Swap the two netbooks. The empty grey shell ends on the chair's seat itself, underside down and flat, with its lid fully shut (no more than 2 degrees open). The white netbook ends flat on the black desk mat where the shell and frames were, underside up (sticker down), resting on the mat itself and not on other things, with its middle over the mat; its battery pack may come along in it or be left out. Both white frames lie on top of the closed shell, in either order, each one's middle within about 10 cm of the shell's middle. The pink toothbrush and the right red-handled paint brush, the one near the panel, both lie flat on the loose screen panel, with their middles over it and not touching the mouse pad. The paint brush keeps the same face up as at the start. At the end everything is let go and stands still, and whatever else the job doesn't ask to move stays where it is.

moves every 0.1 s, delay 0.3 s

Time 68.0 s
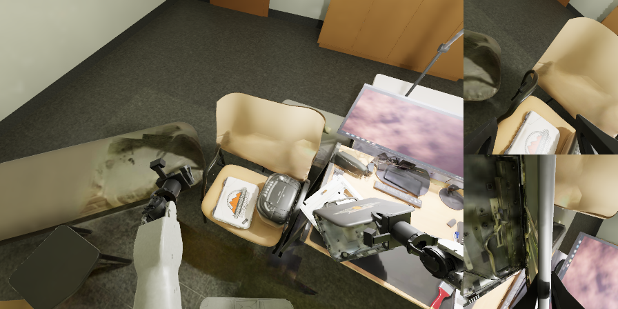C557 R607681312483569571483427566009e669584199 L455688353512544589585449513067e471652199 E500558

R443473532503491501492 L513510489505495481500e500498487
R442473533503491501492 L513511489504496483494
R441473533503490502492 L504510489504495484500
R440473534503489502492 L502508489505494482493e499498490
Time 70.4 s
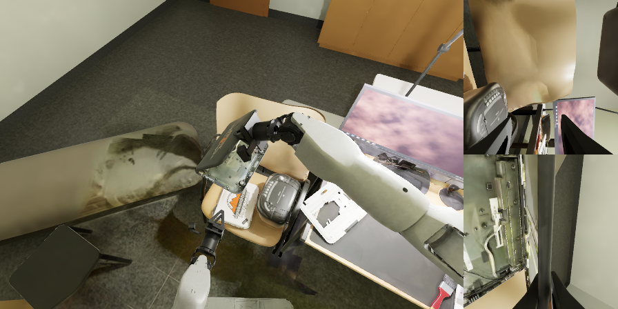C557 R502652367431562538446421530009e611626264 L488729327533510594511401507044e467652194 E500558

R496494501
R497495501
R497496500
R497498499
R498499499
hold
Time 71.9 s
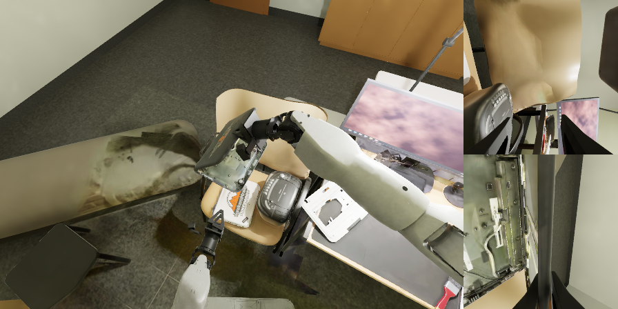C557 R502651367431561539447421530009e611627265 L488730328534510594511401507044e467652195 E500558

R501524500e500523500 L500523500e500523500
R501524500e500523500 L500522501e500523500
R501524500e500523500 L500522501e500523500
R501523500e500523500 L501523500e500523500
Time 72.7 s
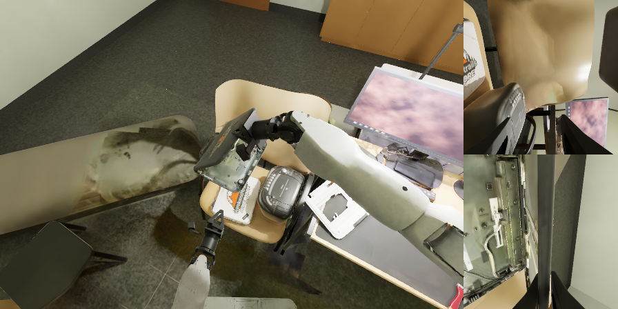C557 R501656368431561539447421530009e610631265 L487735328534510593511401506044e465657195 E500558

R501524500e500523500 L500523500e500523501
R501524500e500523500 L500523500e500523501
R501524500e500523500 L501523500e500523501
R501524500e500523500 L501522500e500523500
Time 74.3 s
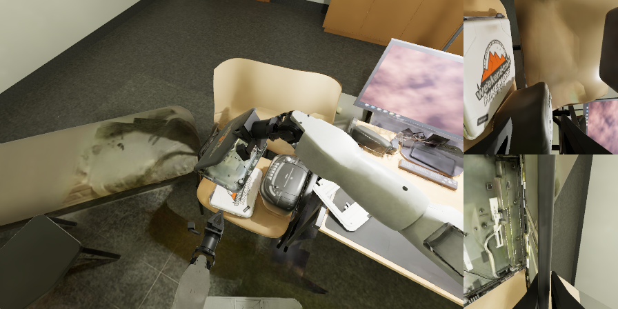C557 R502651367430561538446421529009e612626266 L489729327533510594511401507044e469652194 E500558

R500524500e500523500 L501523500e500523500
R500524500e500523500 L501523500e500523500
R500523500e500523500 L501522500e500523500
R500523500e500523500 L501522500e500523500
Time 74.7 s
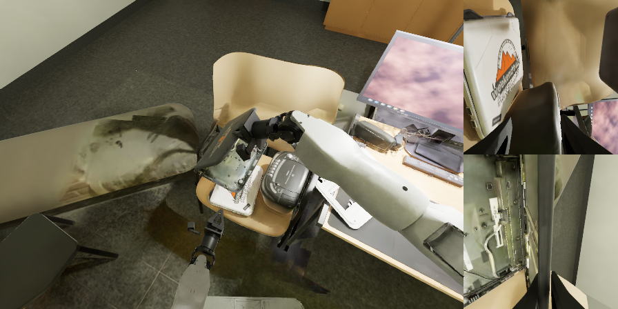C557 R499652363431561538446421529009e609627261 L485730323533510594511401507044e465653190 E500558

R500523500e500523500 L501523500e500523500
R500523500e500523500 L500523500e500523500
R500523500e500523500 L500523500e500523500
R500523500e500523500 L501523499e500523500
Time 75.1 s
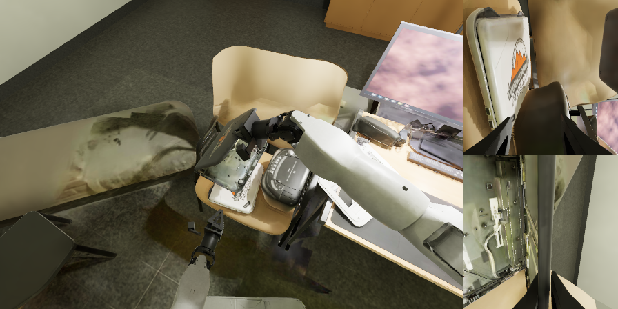C557 R502651366431561538446421529009e613626264 L489729326532510594511401507044e469652193 E500558

R500523500e500523500 L501524499e500523500
R500523500e500523500 L500523500e500523500
R500517500e500517500 L500517500e500517500
R500511500e500511500 L501511500e500511500
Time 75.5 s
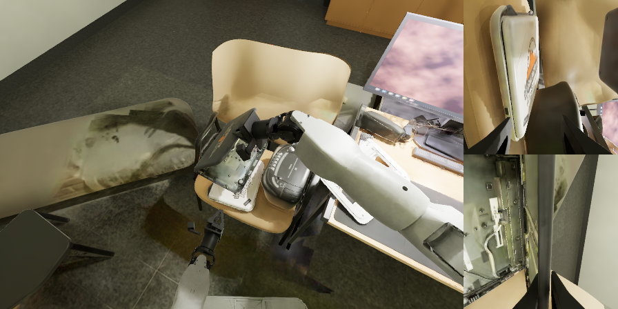C557 R500651369431561538446421529009e610626268 L487729329532510594511401507044e467652196 E500558

R500506500e500506500 L501506500e500506500
R500504500e500505500 L500504501e500505500
R499504500e500506500 L501503501e500506499
R499504500e500506501 L501504500e501507498
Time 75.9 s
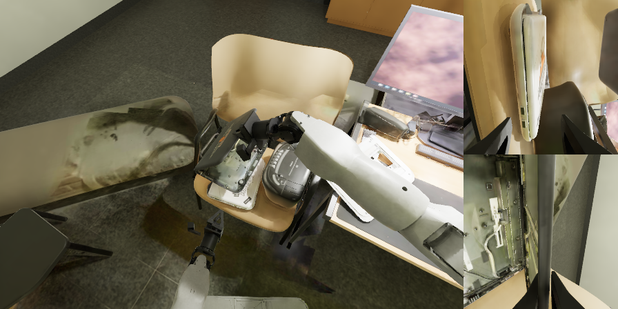C557 R497648367431562539447421531009e605623264 L482727328534510594512401507044e461649195 E500558

R500505500e501506501 L501505499e501507498
R499503499e500505501 L501505500e500505499
R499503500e500505501 L502505499e501505499
R500504500e501505501 L501505499e501506498
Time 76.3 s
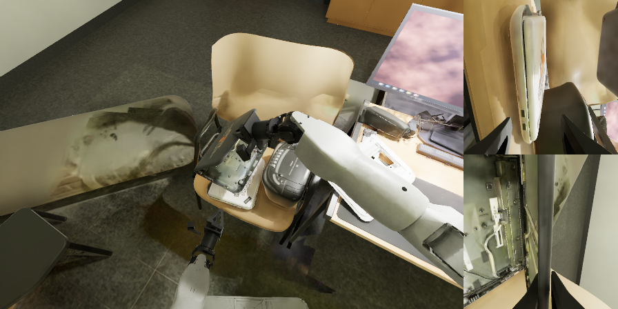C557 R499652371430561537446421529009e610627270 L486729332532509594511401506044e467652199 E500558

R500504500e501506501 L502503501e501507498
R500505500e501506501 L503504500e501507498
R500503500e500505501 L502505500e501505499
R500502500e500504501 L502504499e500505499
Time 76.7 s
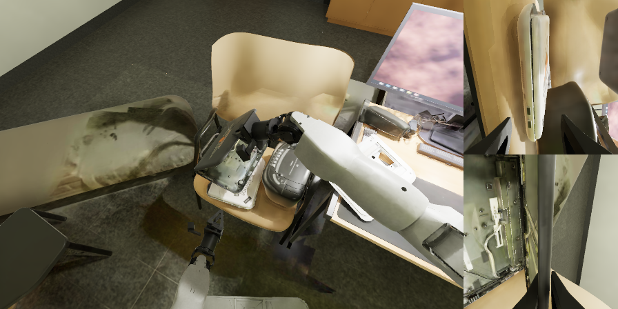C557 R499652371430561537446421529009e610627270 L486730332532509594511401506044e467652199 E500558

R500502500e501504501 L502504499e501505498
R500502500e501504501 Le501505498
R500502500e501504501 Le501505498
R500502500e501504501 L502501500e501505498
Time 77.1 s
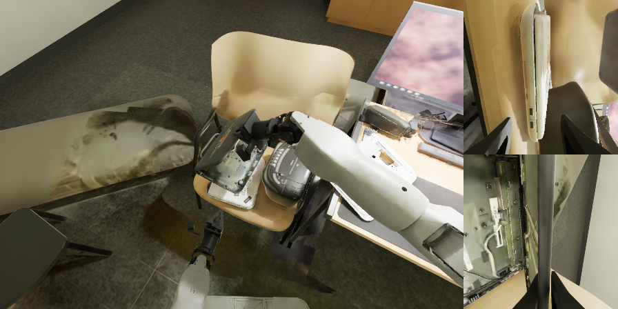C557 R499652371430561537446421529009e610627270 L486730332532510594511401507044e467652199 E500558

R499502500e501504501 L502501500e501505497
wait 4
L503502505
L505502510
L509502520
L512501527500501500500
L513501526e499503524
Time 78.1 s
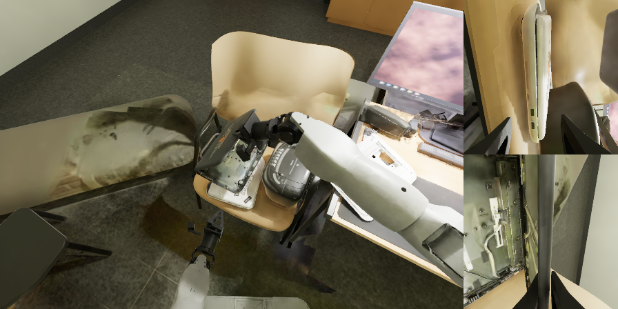C557 R499652371430561537446421529009e610627270 L486731333532511594512401507044e467652201 E500558

L511500522e497503520
L505501517
L500504515
L498504513
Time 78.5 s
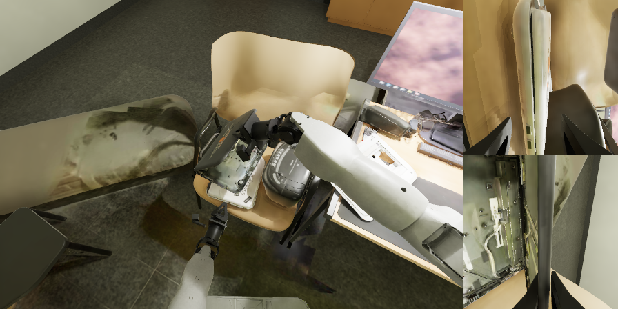C557 R499652371430561537446421529009e610627270 L493730342534509594510401506044e468653209 E500558

L502504510
L502503508
L501503506e494502506
L499504503e493502502
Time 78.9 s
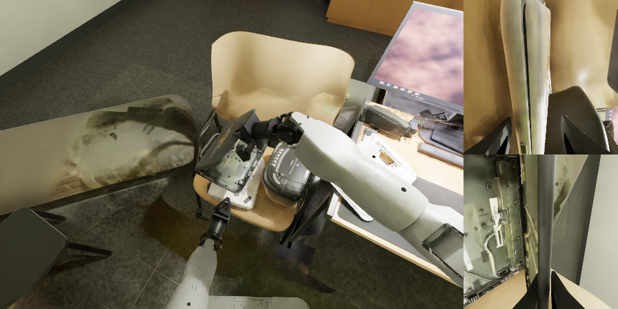C557 R499652371430561537446421529009e610627270 L493731346534509594511401506044e468653214 E500558

L501504502
L500503503498500501460
L500503502498500501460
L500499502501500500471
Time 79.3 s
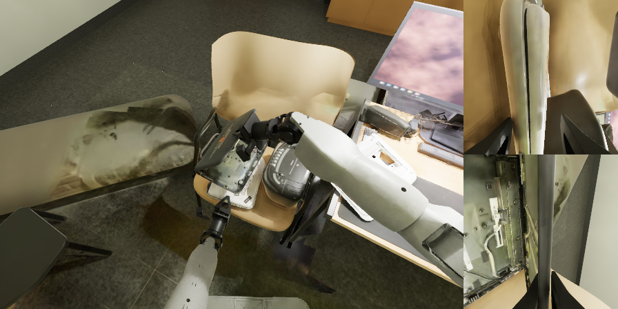C557 R499652371430561537446421529009e610627270 L493731347533508594510401505044e467653216 E500558

L500499501501500500473
L501499501501500500473
L500499501500500500473
L498500495501500500490
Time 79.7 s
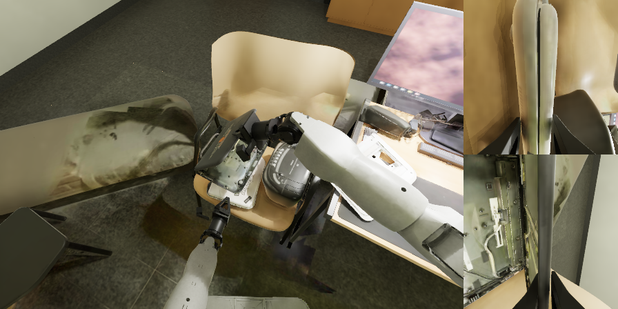C557 R499652371430561537446421529009e610627270 L493733347532512594511401508028e467653216 E500558

L496500489
L494500479504500499490
L491499471506500498490
L488499465506500497490
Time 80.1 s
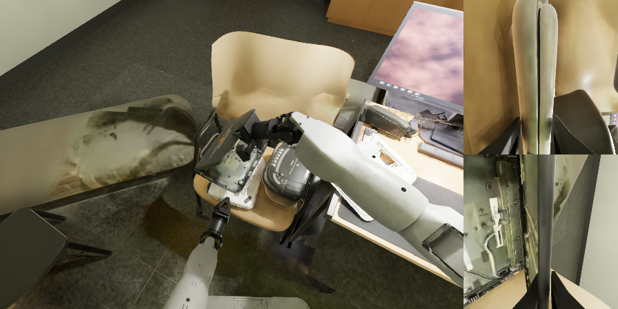C557 R499652371430561537446421529009e610627270 L493733347532512594511401509028e467653214 E500558

L488500465505500498490
L488500468505500498490
L489500470505500497490
L491500477504499498490
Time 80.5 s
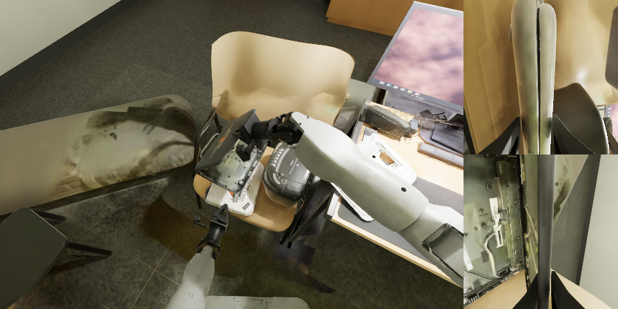C557 R499652371430561537446421529009e610627270 L490733337533507594511401503028e465653208 E500558

L493499483503499498490
L495499490502500499514e492501493
L496499493502500499514e492501496
L494499495502499499513
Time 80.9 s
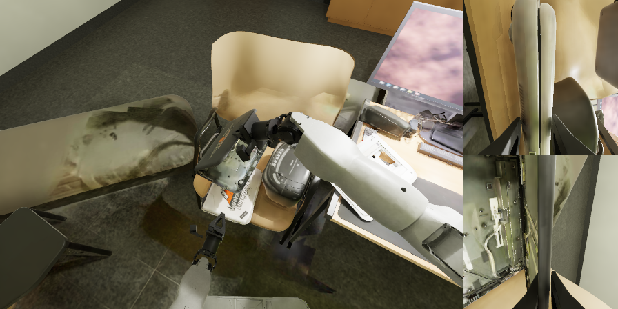C557 R499652371430561537446421529009e610627270 L488733330533503594509400500028e463653203 E500558

L497504497
L498504498
L498505497
L499504497
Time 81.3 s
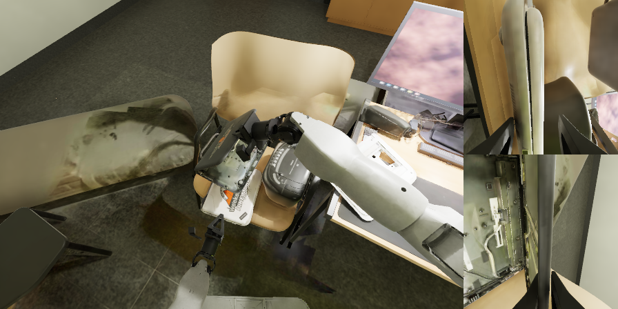C557 R499652371430561537446421529009e610627270 L487731329533500594508400497040e462653202 E500558

L500504500
L501504504
L504502512
L506502517
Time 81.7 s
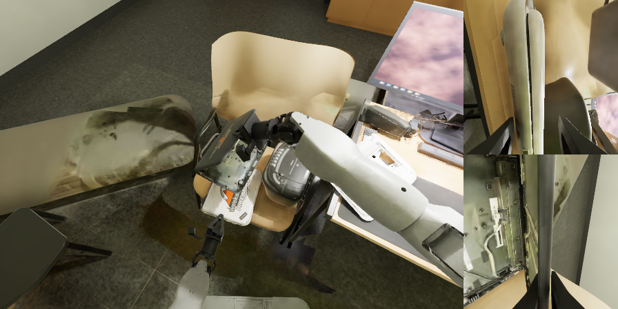C557 R499652371430561537446421529009e610627270 L487731328533500594508400497040e462653203 E500558

L506498523
L508498524
L509499521
L508501518
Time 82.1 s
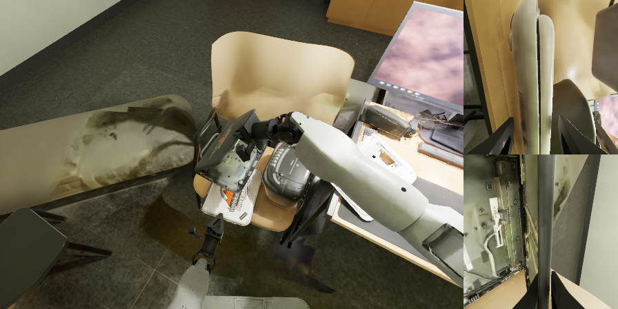C557 R499652371430561537446421529009e610627270 L487732332533500595508400498040e462653206 E500558

L506501513
L505501509
L504501505499501500460
L503502502500501500460
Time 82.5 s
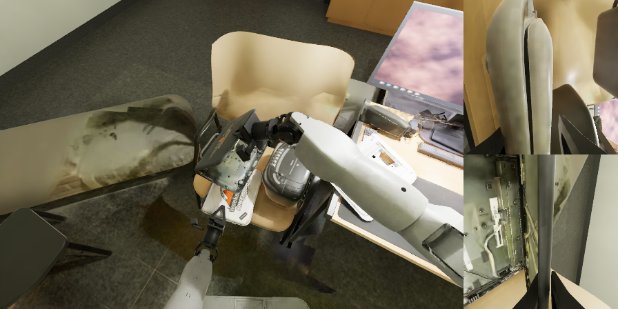C557 R499652371430561537446421529009e610627270 L488732339532500595508400497040e464653212 E500558

L503500501501500500472
L503498502501500500472
L503499501500501500472
L502496501
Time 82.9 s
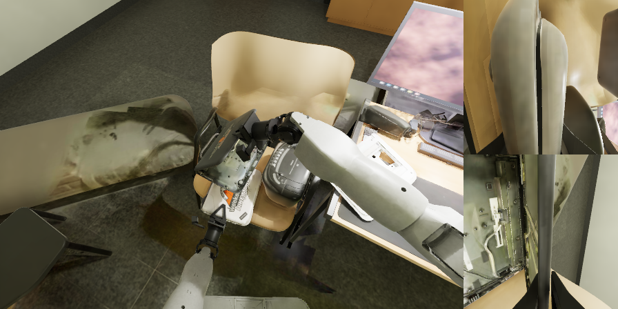C557 R499652371430561537446421529009e610627270 L488733340532501595509400499029e464653213 E500558

L500492501
L497484500
L495476500
L494470500503501498490
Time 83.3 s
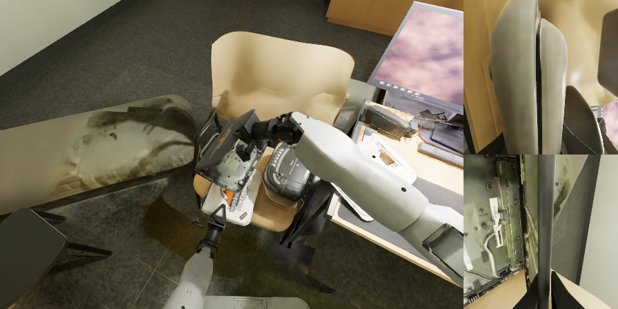C557 R499652371430561537446421529009e610627270 L489732340532503595509400500029e464653211 E500558

L493466500505501498490
L494468502506500498490
L495469506507499498490e490500492
L496472510508499497490e492501500
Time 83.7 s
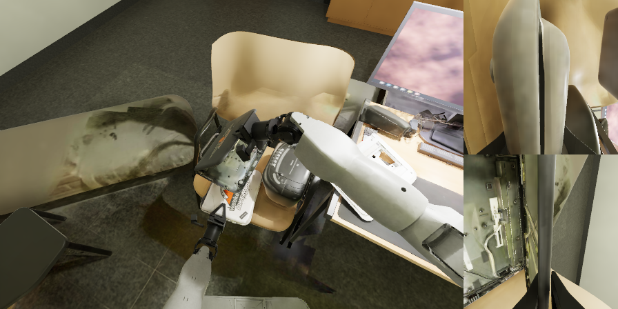C557 R499652371430561537446421529009e610627270 L488729338533509594511401505029e462653205 E500558

L495474512509499497490
L496475512509500497490
L496475512509499497490
L497474512509499497490
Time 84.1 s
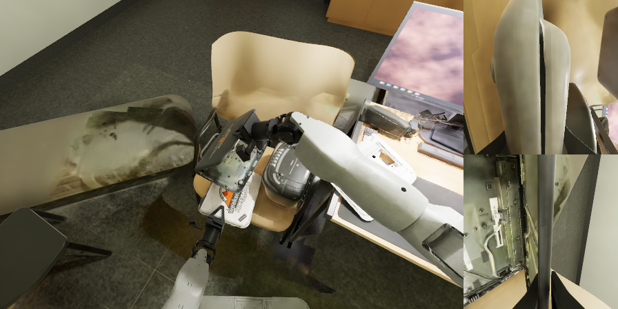C557 R499652371430561537446421529009e610627270 L487728336534511594511401507029e459653201 E500558

L498474512509499497490
L497476511509499497490
L498477510508500497490
L500481509506500498490
L503487507504500499490
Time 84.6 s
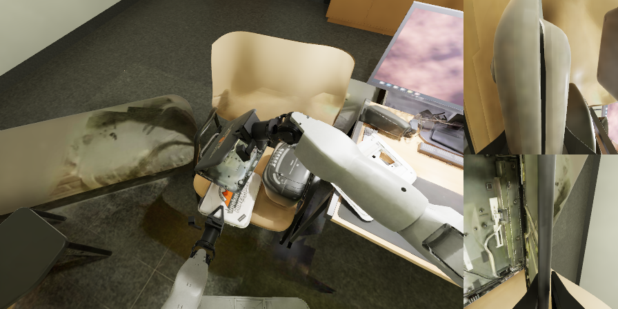C557 R499652371430561537446421529009e610627270 L486727336533509594511401506030e459653201 E500558

L505493504
L504499501
L503502499
L502502499
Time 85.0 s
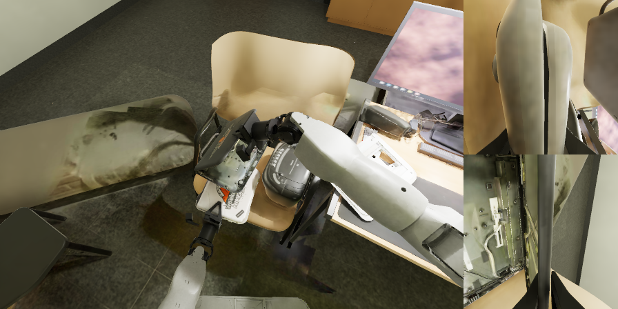C557 R499652371430561537446421529009e610627270 L485721339532503595509400500030e458653202 E500558

L501502499
hold
hold
hold
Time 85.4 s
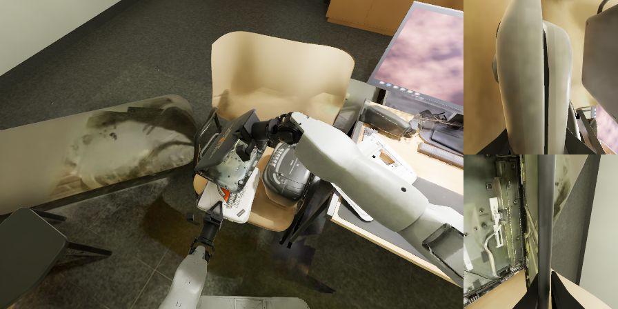C557 R499652371430561537446421529009e610627270 L486721339533503594509400500030e458652201 E500558

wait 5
L494494492498499500490
L489486486496497499490
L483479478496496499490
L479477474495495499490
L479476474494495499490
L486484481496497499490
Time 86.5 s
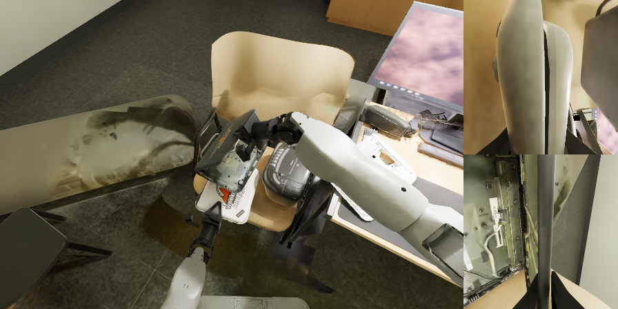C557 R499652371430561537446421529009e610627270 L483717335530507595508400505030e458651194 E500558

L485485482495498501490
L482483482492498503490
L482479481493497503490
L476479480492497506490e494488469
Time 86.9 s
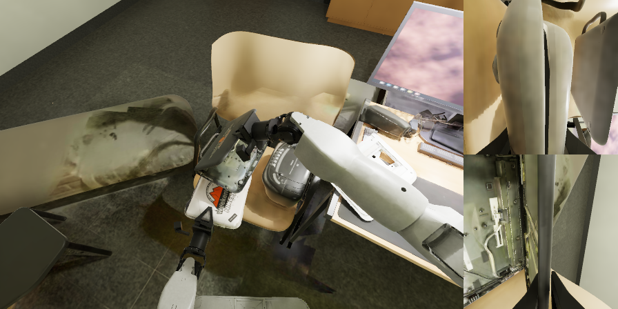C557 R499652371430561537446421529009e610627270 L476710328524515596508401513030e456648180 E500558

L471482481487498509490
L476487485490499508490
L476487484491499508490
L475486483488499509490
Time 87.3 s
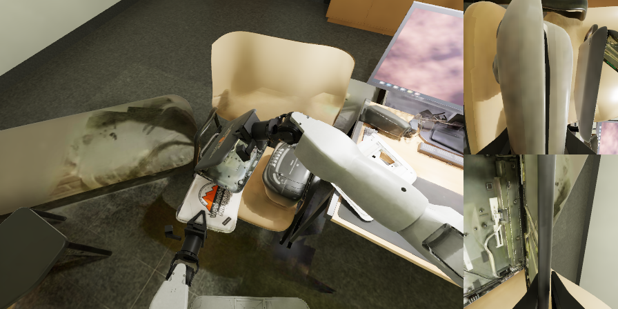C557 R499652371430561537446421529009e610627270 L468703321519531593514405528030e453644170 E500558

L481488486490499507490
L479489488491501509490
L475492488487502512490
L473494488484504514490e478495497
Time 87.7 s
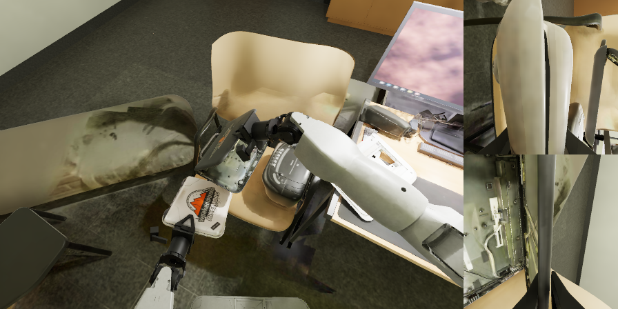C557 R499652371430561537446421529009e610627270 L460698315515544588523412541030e449640164 E500558

L471496490486505515490e476496500
L473498492486506515490
L476498492486506514490
L477498494486507514490
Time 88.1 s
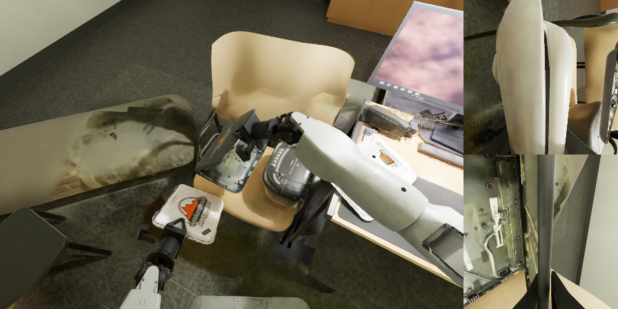C557 R499652371430561537446421529009e610627270 L452696311511562578538425554030e442638162 E500558

L475497496487507515490
L475498497488509515490
L475499496489510516490
L476501495489511516490
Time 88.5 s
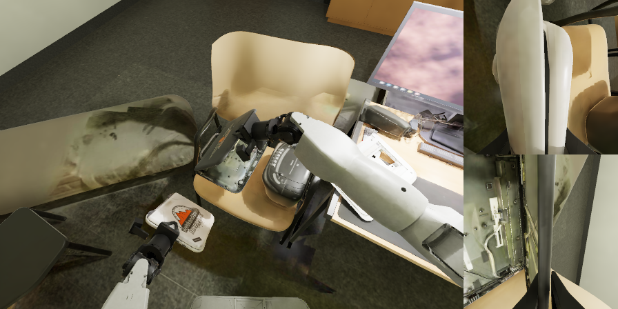C557 R499652371430561537446421529009e610627270 L447695308510576564556442559030e432637165 E500558

L476502495488511516490
L475503495489511516490e476498516
L473502497490511517490e476497517
L474502497491511517490
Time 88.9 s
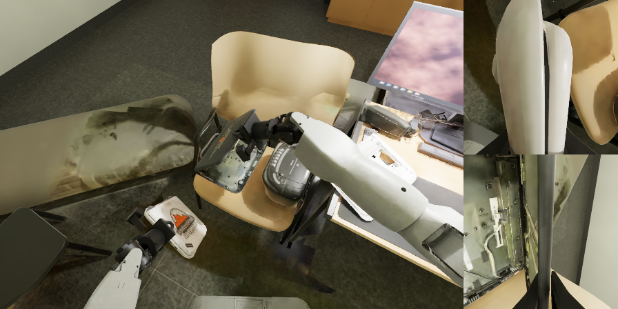C557 R499652371430561537446421529009e610627270 L445695307511584553574458552030e421636171 E500558

L472502497492512518490
L471502497494513518490
L469502498495513518490e454480521
L470502500496513518490e450475524
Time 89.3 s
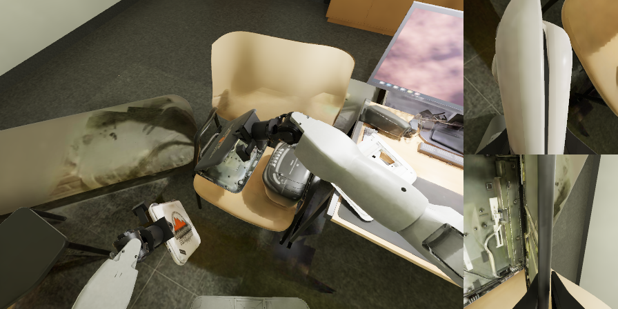C557 R499652371430561537446421529009e610627270 L444694306511590543588471537030e412633177 E500558

L469501501497514519490e449472527
L467500503499515520490
L464499506501515520490
L461496509502514521490e455466530
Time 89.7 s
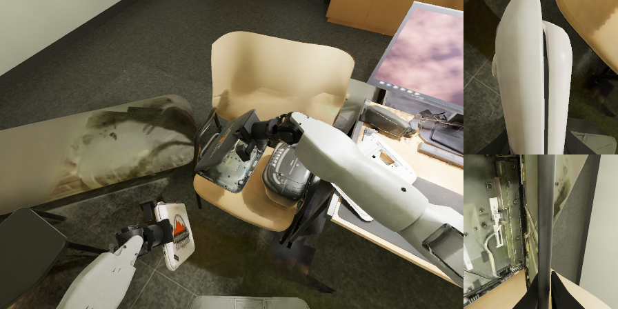C557 R499652371430561537446421529009e610627270 L445695304512592537597481515030e398627185 E500558

L461494511503513520490e455462534
L460490513505515521490e455458536
L458486517507516522490e459457535
R500511500 L455484521509516523490e464457533
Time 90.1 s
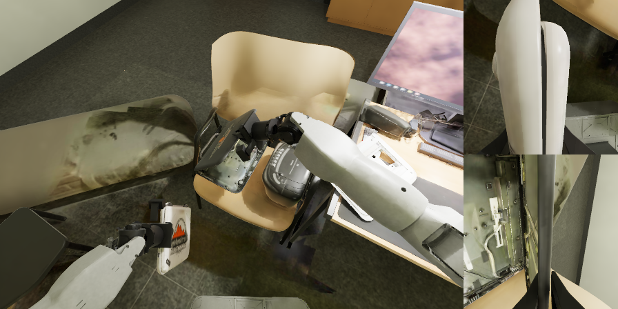C557 R499652371430561537446421529009e610627270 L445695302512594533599490490029e384617194 E500558

R500521499499501500492 L454482525510515522490e469459531
R501533498 L455481527512512521490
R501542496 L456481529513508520490
R500539495499501500492 L461484527513505518490
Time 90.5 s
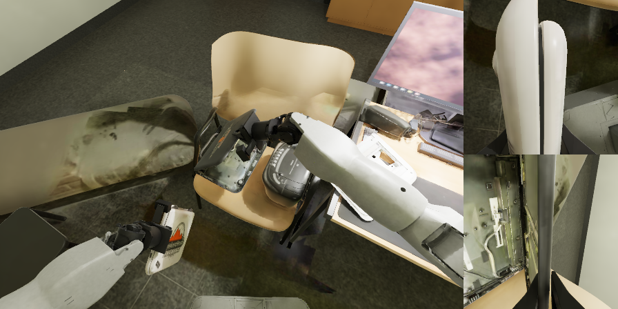C557 R499654372430561538447421529009e609627269 L443693301512594531593501463029e373605204 E500558

R500539495 L463486525514505517490e487476514
R499539496499502500492 L464485524515507518490e486474514
R499534498 L463483526515506517490
R499537496 L460478534518505518490
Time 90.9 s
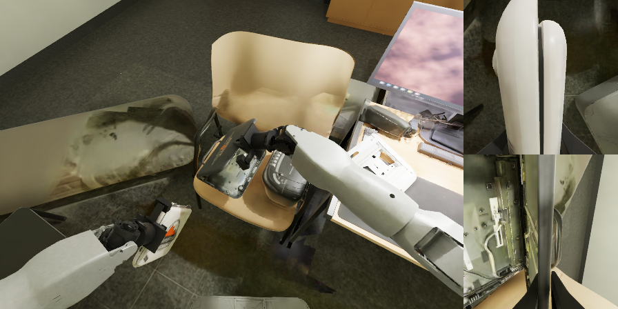C557 R500668371431561539447421530009e607630267 L440689303509593536585512449029e367596210 E500558

R499539496 L459477537521505519490
R500535497499501500492 L461478535520504517490
R500531495 L463478533521505517490
R499528495 L464476532523508518490
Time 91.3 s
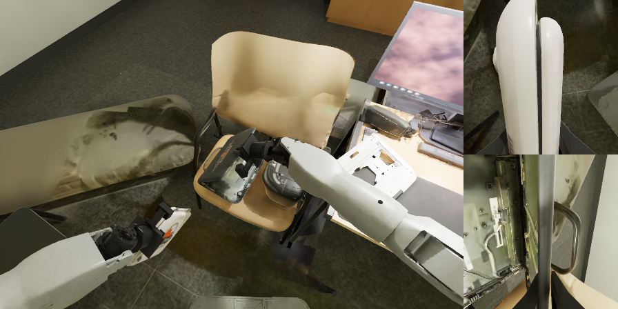C557 R500681372431561540447421531009e604632265 L438687303507591541575522438029e363589213 E500558

R500525496 L463473534525508520490
R501523496 L462469537527507520490
R501520496 L461466541531507522490
R501518497 L460461543536511525490
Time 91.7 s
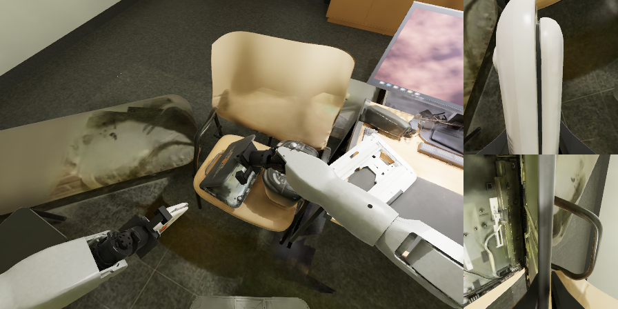C557 R500691371432561540447421531009e602634264 L435684303506587549562535430029e361584214 E500558

R499513497 L456456545542514530490
R499509497 L455451544546517534490e492476500
R499506496 L457451538547517535490e493479499
R499505496 L464454530544515533490e495484498
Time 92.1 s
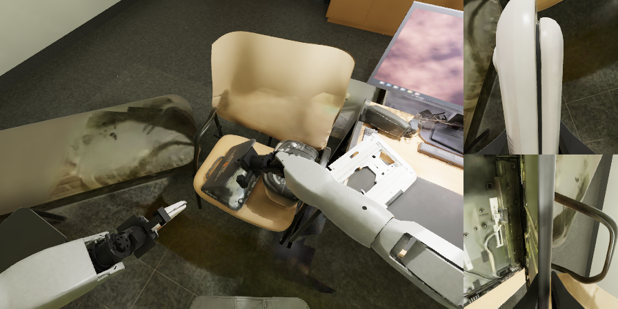C557 R501696371432561540447421531009e600635264 L433683306504584554560541431029e361581214 E500558

R499505496499501499540 L471458524541511528490
R499505496499500499540 L476459522540509525490
R504502493499500499540 L477456523544508525490
R512501490498500499535 L474451526550508529490
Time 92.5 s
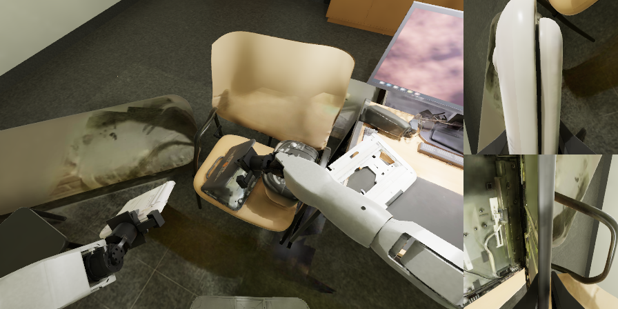C557 R501696371432561540448421531016e600635264 L426677312496567574538569439029e359578214 E500558

R518494487499500499522 L472446529556508532490
R526496487499501497510 L471443531561508534490e509527484
R526499488498501497500 L471443530563508536490e511532481
R517498491 L476446525561508534490e513536479
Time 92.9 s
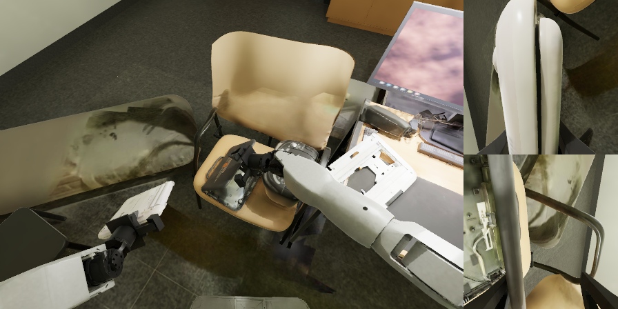C557 R500690370429558541450419530071e603634263 L425677311495566575537571440029e360578213 E500558

R511497493 L483452517554507530490e514536477
R507497493 L490458509546506525490e513534477
R506499494 L493464504539504520490e513530478
R507501495 L494467501532503516490e512526479
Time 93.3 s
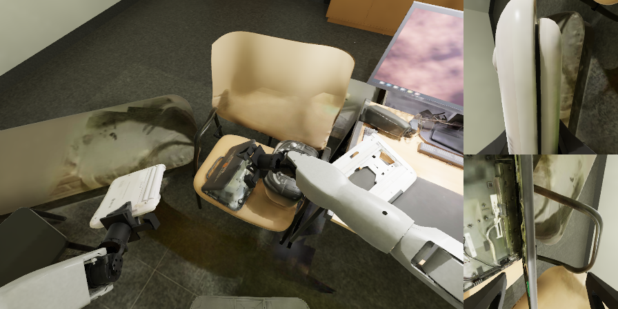C557 R507687367431560541449420531071e609633260 L419671319490541591520590462029e361582211 E500558

R508505496 L495469501527502512490
R507504497 L496470502524501510490e510519481
R505502496 L496470503522501509490e510519480
R504501497 L496471502520500507490e510518481
